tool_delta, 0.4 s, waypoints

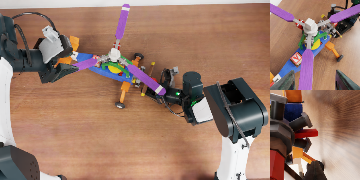R 30 859 325, -92 27 29, 27 96 -7, 0. L -185 633 330, 69 65 33, 40 3 -91, 50. Camera 904, -1 93 36, 100 1 0

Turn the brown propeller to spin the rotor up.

R499461488510503502500 L500500500500500500501
